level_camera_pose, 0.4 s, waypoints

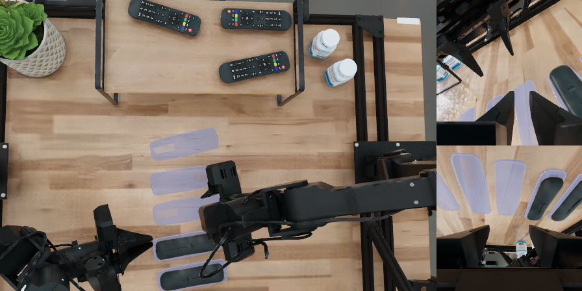R 45 741 -80, -55 82 -13, 22 -1 -98, 57. L -80 720 -137, 94 29 19, 1 53 -85, 11. Camera 851, 9 99 8, 100 -9 0
R511685230445582487522499402057 L480680216594529519501553415011

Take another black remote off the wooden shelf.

R514676241445582485526499403067 L481672222599508513502577436010
